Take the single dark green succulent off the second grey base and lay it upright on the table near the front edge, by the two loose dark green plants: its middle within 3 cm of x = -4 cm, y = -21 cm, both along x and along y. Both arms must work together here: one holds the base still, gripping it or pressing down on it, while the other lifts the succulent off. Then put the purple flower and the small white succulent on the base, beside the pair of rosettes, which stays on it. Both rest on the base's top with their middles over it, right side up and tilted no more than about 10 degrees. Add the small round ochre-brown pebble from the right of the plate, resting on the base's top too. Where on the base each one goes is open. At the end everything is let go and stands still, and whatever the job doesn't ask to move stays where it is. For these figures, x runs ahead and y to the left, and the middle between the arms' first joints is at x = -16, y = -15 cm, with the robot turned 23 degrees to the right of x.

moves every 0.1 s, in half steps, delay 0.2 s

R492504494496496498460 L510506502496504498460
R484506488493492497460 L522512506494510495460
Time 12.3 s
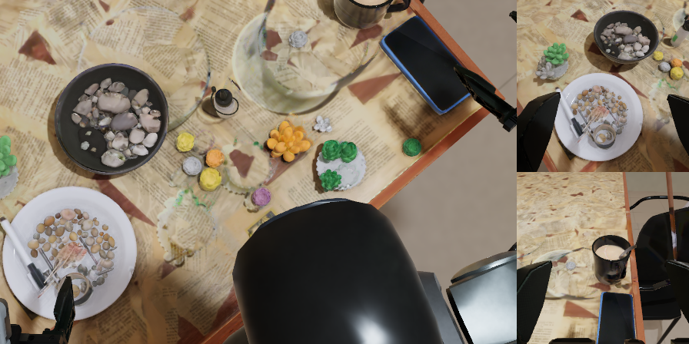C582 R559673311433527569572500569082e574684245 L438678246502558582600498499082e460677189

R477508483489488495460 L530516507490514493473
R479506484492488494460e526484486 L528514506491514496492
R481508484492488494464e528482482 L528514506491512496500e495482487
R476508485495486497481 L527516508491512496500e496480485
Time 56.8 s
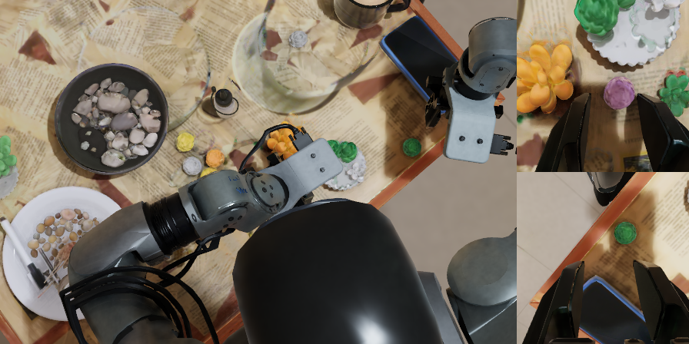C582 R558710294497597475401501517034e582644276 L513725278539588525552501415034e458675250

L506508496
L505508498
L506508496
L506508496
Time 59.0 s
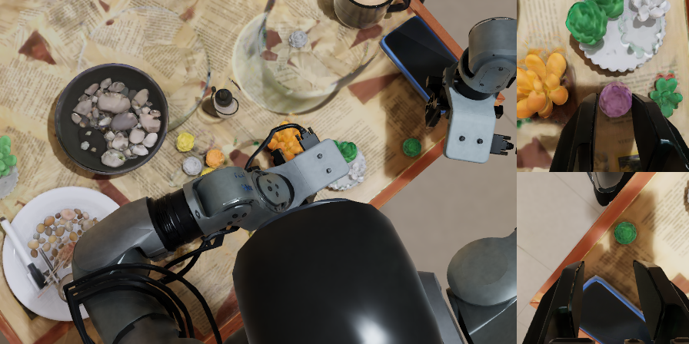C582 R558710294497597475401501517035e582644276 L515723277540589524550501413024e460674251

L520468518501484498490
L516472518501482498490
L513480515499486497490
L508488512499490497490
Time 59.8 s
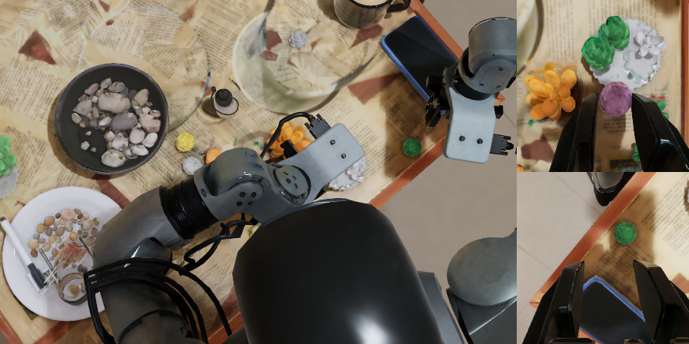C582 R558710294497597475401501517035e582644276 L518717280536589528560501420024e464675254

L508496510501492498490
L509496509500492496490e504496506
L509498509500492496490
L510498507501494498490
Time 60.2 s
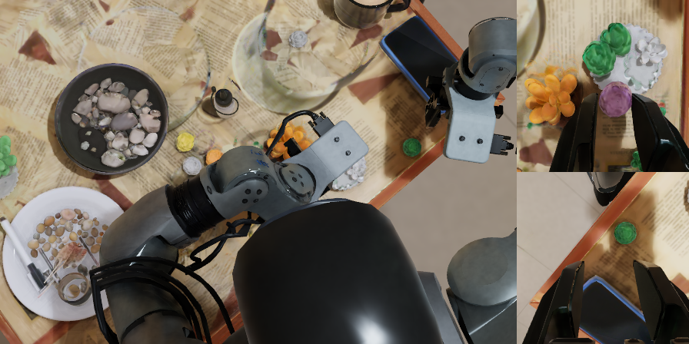C582 R558710294497597475401501517035e582644276 L519718281535589529562502422024e466676254

L503498508
L505496504
L502496505
L503496503
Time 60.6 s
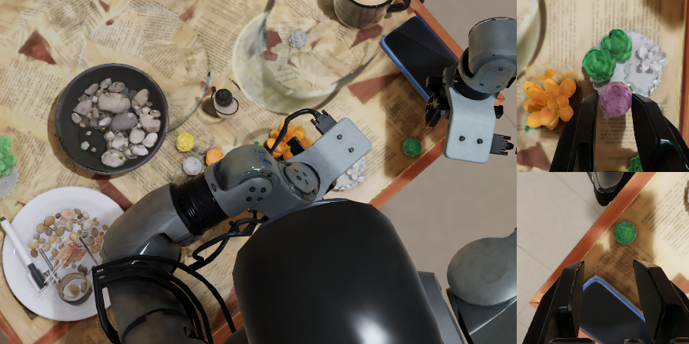C582 R558710294497597475401501517035e582644276 L520718281534589530564501423024e467676254

L503496503
L503496503
L501496503
hold
hold
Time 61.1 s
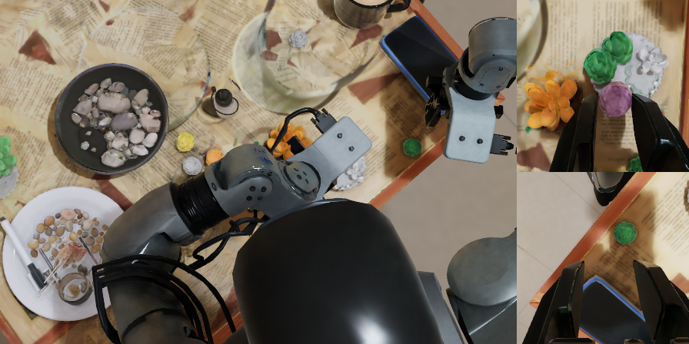C582 R558710294497597475401501517035e582644276 L521718282534589531564501424024e467675255

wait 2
L502506501
L504514500
L504518500
L503522497
L501520498
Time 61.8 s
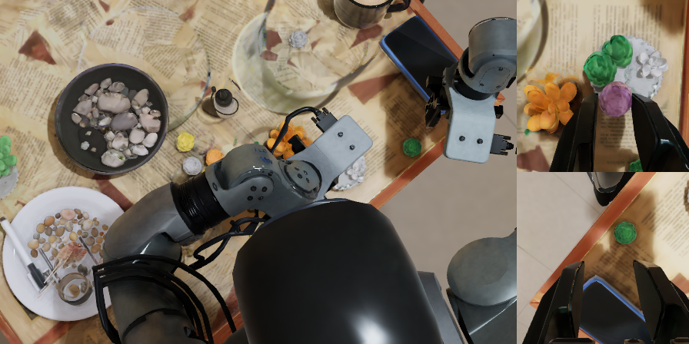C582 R558710294497597475401501517035e582644276 L521718282535588531565501424024e467676255

L501518498
L501512498500500500514
L501508498500500500512
L499506497500500500507
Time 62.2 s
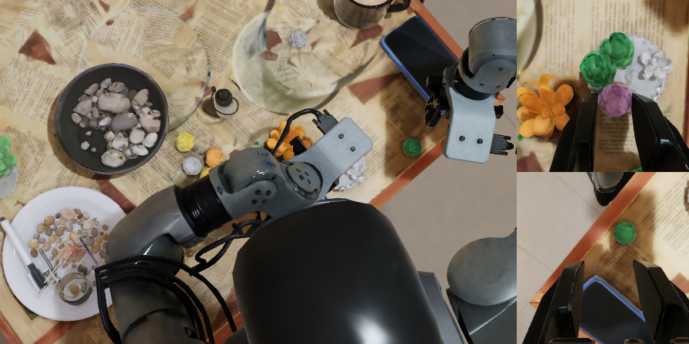C582 R558710294497597475401501517035e582644276 L522720282535588531565501424025e467676254

L499506497
L500506496
L498506495
L497500497
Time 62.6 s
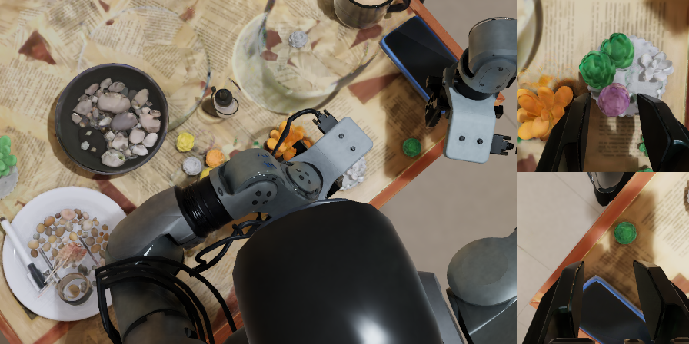C582 R558710294497597475401501517035e582644276 L522721282535588531565501424034e467677254

L495492496
L493486492
L491480491
L485480491497500501500
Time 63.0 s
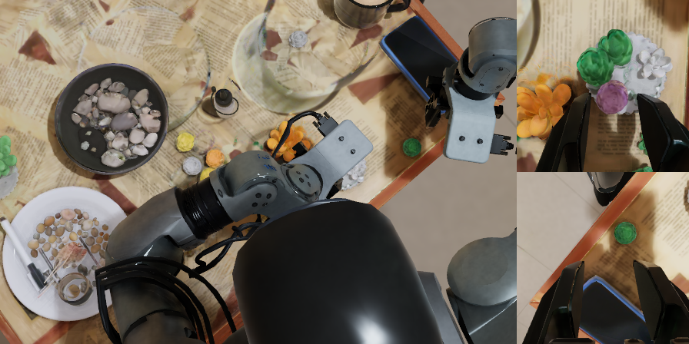C582 R558710294497597475401501517035e582644276 L521721282535588531565501424034e467677254

L476484489
L471486491498500504500
L471486491
L476488489
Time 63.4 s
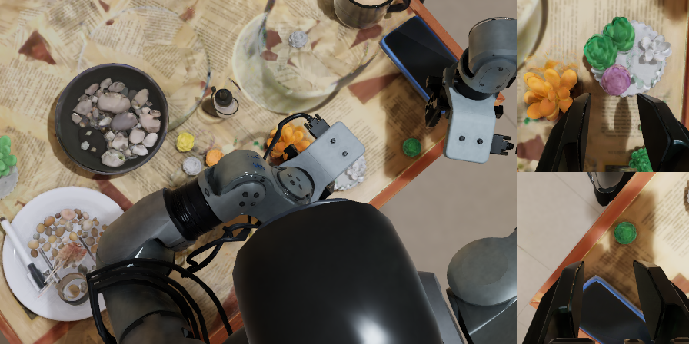C582 R558710294497597475401501517035e582644276 L518718280534589531565502424034e464676253

L473490492497502501478
L474494490497502503478
L468496492497500503489
L471496491
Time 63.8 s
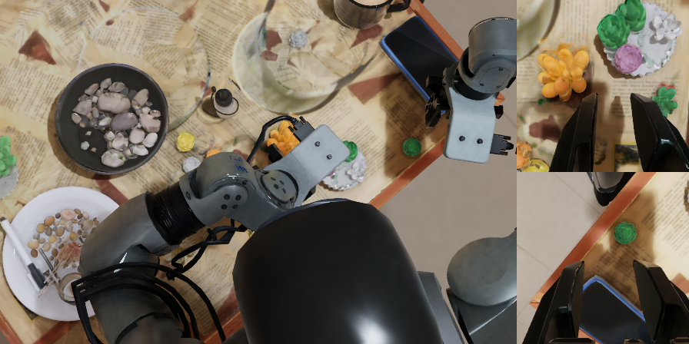C582 R558710294497597475401501517035e582644276 L513717279532590530565503424019e460675251

L468498492499500502500
L471498491498502504500
L468498494
L469498495
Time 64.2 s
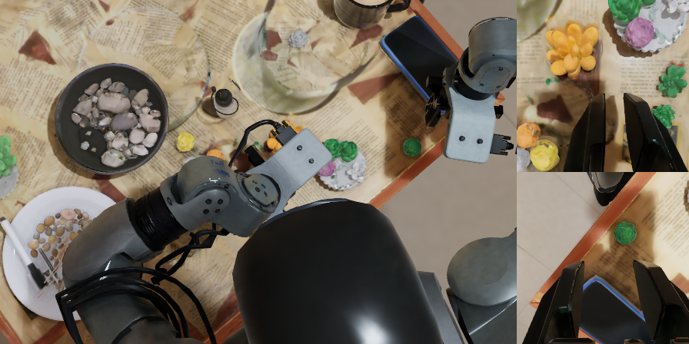C582 R558710294497597475401501517035e582644276 L507716277531591529565502424013e456673249

L468498494498500504500
L469498495e476480491
L468500494498500504500e476478491
L468502492498500504500
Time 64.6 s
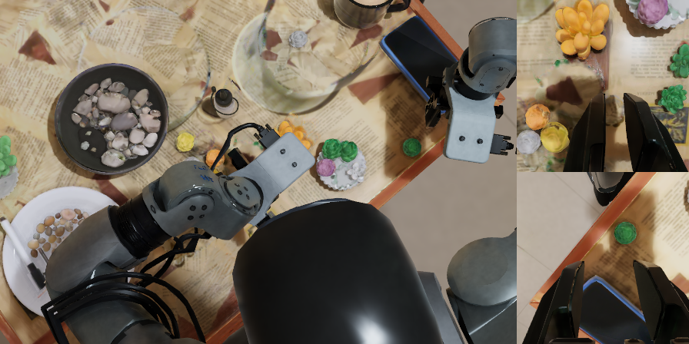C582 R558710294497597475401501517035e582644276 L501716276529592528564503423013e452672247

L471502491
L468502494497500503500
L466502493
L467500496498500504500
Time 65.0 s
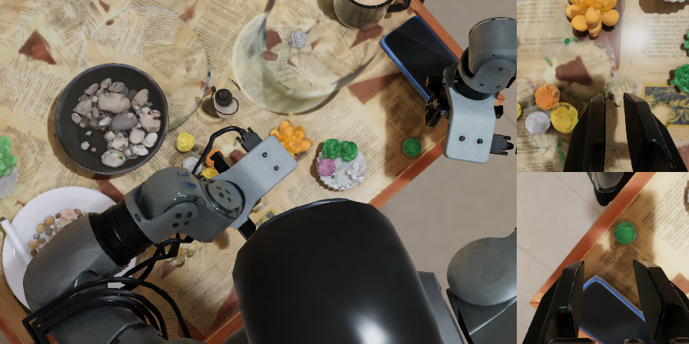C582 R558710294497597475401501517035e582644276 L496717274527593526564503423013e448668245

L467500496498500504500
L469500496
L464500497498500504500
L467500496498500504500e483476485
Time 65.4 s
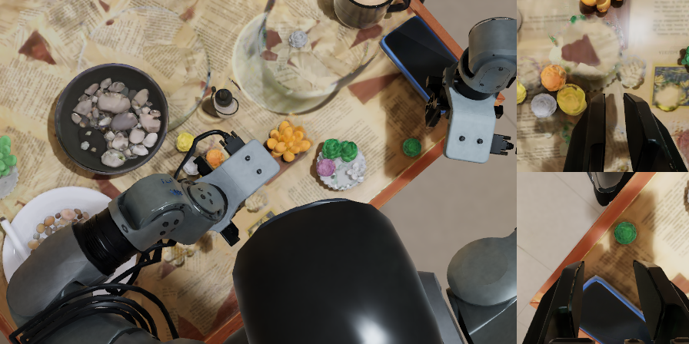C582 R558710294497597475401501517035e582644276 L489717273525594524564502423013e445665241

L465500495
L466502493497500503500
L468504494497502503500
L468502494
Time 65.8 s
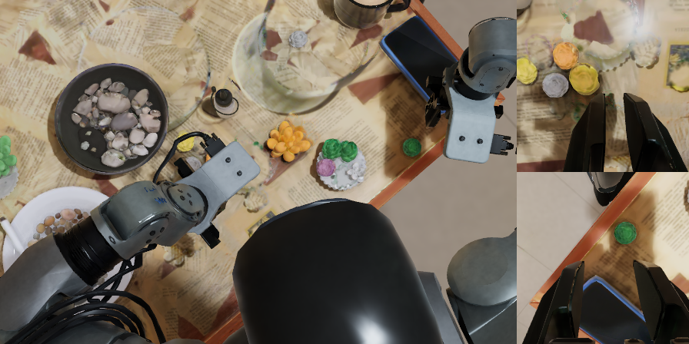C582 R558710294497597475401501517035e582644276 L483717272524594522564502423013e442662238

L465502495498500504500
L465502495
L465502495497500503500
L463502494496500505500
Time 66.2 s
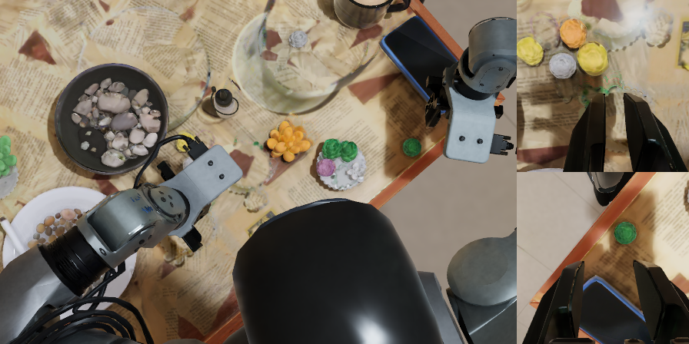C582 R558710294497597475401501517035e582644276 L479717270523595520563501422013e440659236

L463502494
L460502495
L460502495498498504500
L463504494
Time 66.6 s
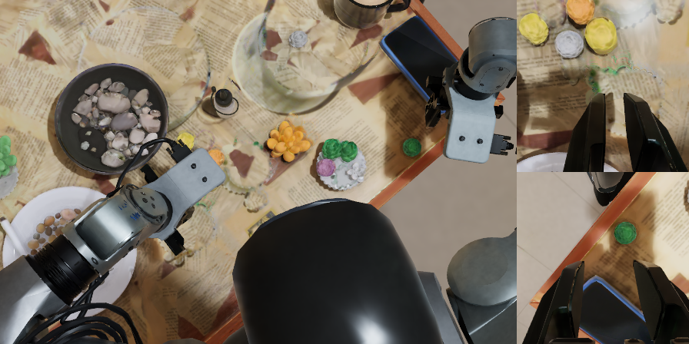C582 R558710294497597475401501517035e582644276 L472717269522596518562500422013e438656232

L463504494497500505500
L461504493
L460504492497500505500
L459504494
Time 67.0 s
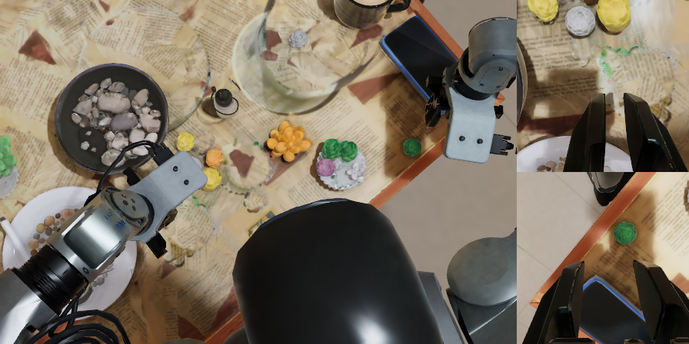C582 R558710294497597475401501517035e582644276 L468718268521596517562500422013e437654229

L461504493497498503500
L459504494
L460504492497498505500
L460504492
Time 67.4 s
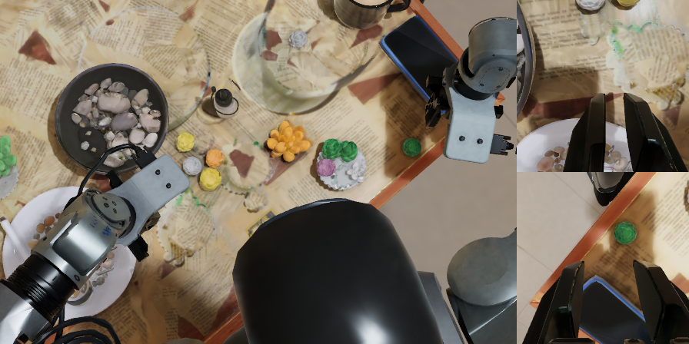C582 R558710294497597475401501517035e582644276 L462718267520597515562500421013e437652227

L472504494
L472504494
L472506494
L468506494498498504500
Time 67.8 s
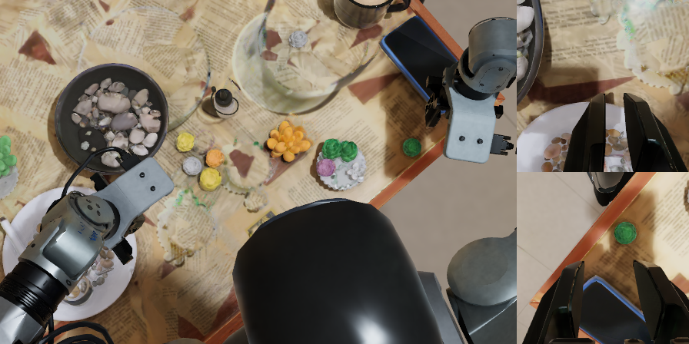C582 R558710294497597475401501517035e582644276 L458719266519597515561500421013e436650225

L469506495
L472506494
L473504492
L474504495498498504500
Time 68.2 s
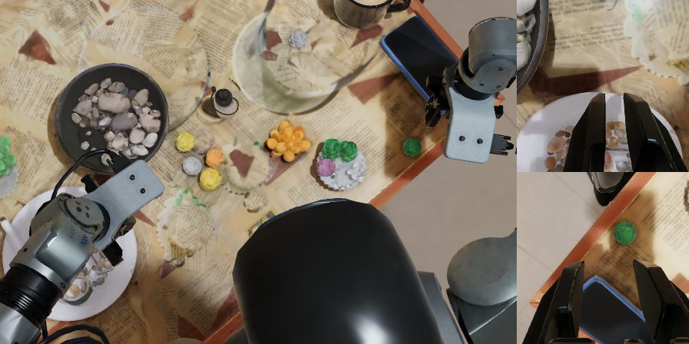C582 R558710294497597475401501517035e582644276 L454720265519597514561500421013e436650224

L476504495
L477504494
L480504495
L478504494498496504500
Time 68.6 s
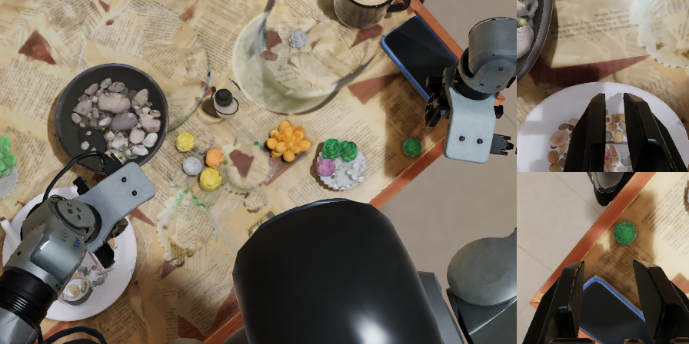C582 R558710294497597475401501517035e582644276 L452720264518597514561500421013e436649223

L480504495498496504500
L483502494
L485504495
L485506493
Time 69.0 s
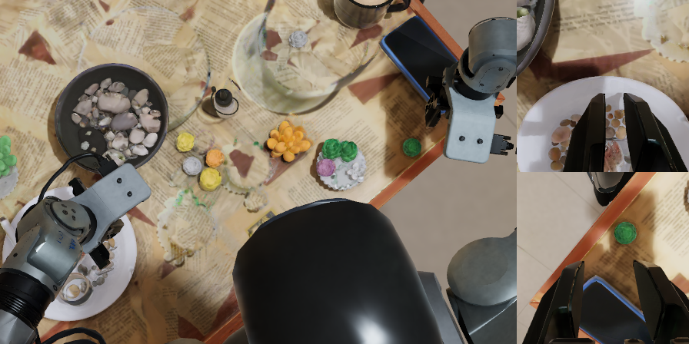C582 R558710294497597475401501517035e582644276 L451721264518597514561500421013e436649222

L485508493
L486508496
L485508495
L486508496
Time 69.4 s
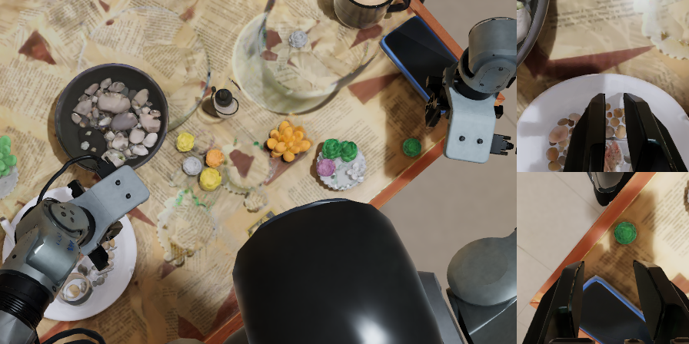C582 R558710294497597475401501517035e582644276 L450721263518597513561499421013e436649222

L489508495
L488508497
L488510497
L488508497
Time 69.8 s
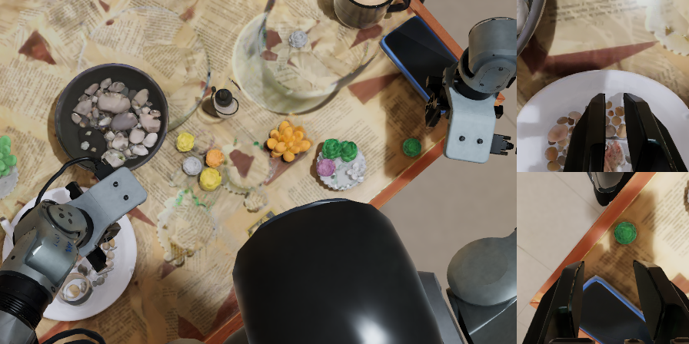C582 R558710294497597475401501517035e582644276 L449722263518597513561499421013e436650222

L490504498
L490502498
L490502498
L490502498
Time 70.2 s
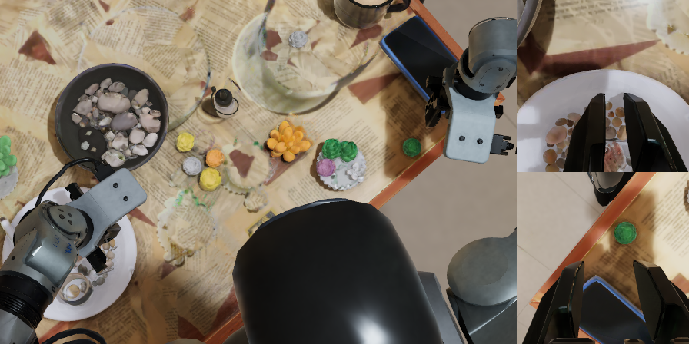C582 R558710294497597475401501517035e582644276 L449723263518597513561499421013e436650222

L493502497
L496500498
hold
hold
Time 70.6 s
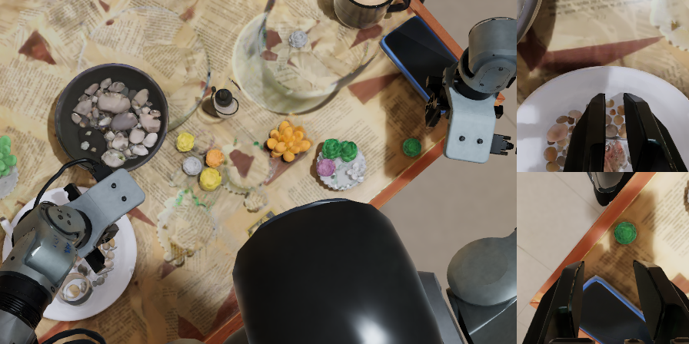C582 R558710294497597475401501517035e582644276 L448724263517598513562500421013e436650222

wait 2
L494500499
L491500500
L493500501
L496504498
L499506497
L499508497
L501508498
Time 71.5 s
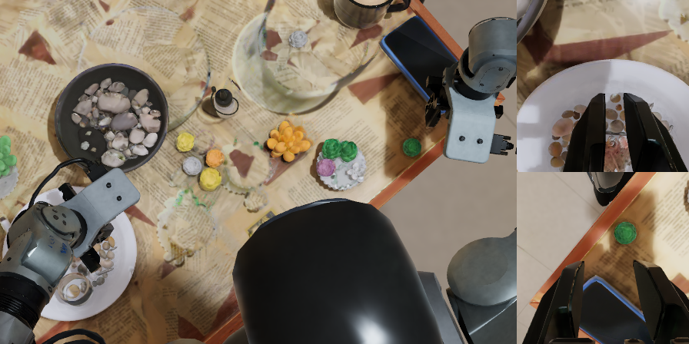C582 R558710294497597475401501517035e582644276 L446724263516598514562501422013e436650222

L503510499
L504510500
L503510499
L501508498
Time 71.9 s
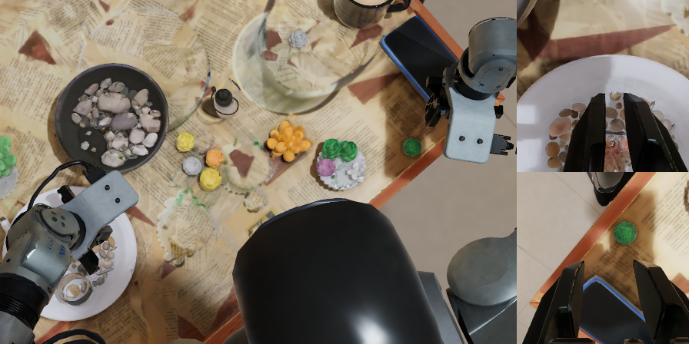C582 R558710294497597475401501517035e582644276 L446725262516598513562500422013e436651222

L502508496
L503506499
L501506498
L501504498
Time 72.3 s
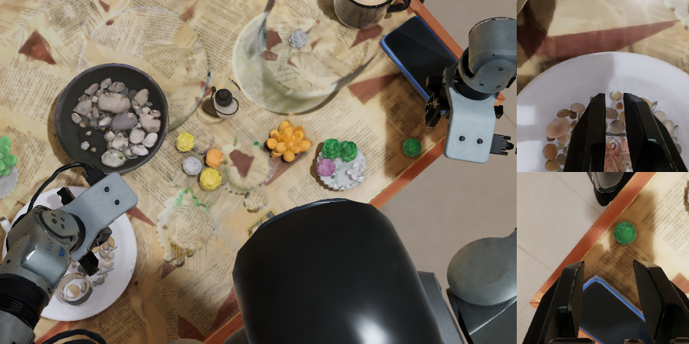C582 R558710294497597475401501517035e582644276 L445726262516598513562500422013e436651222

L503504497
L503502497
L503502497
L503502497
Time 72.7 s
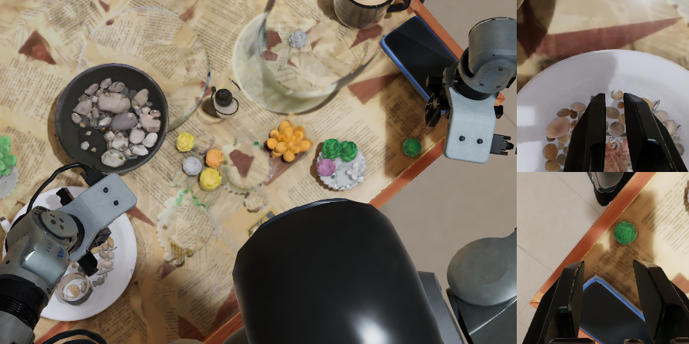C582 R558710294497597475401501517035e582644276 L445726262516598514562500422013e436651222

L503502499
hold
L501502498
L503502499
L503502499
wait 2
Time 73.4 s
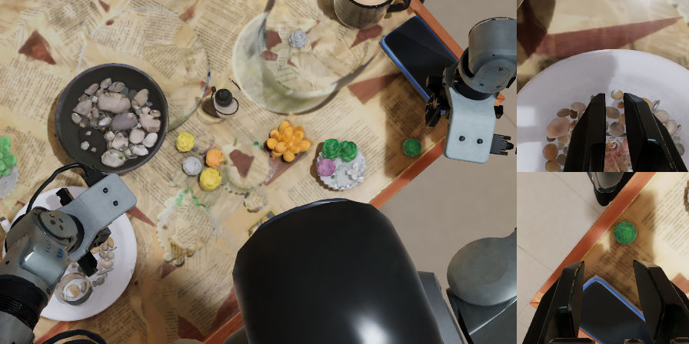C582 R558710294497597475401501517035e582644276 L445727262517598514562500422013e436651222

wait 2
L504502500
L508502502
L508502502
L508500502
L508500502
L508500502
L508502502
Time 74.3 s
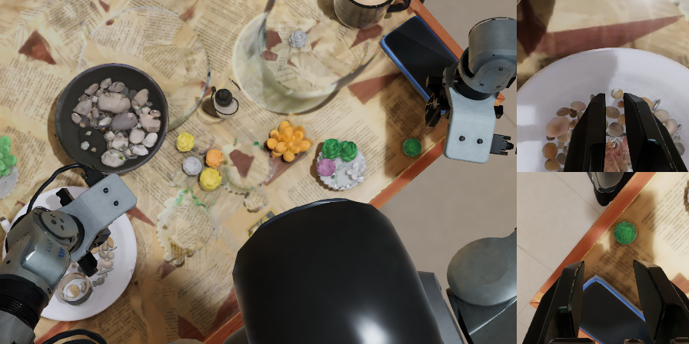C582 R558710294497597475401501517035e582644276 L445727262516598513563500422013e436651222

L508502502
L508500502
L508500502
L508500502
L508500502
L508500502
L508500502
L508500502
L508500502
L507496503
L507490503
L505492503
L505494504
L502498505
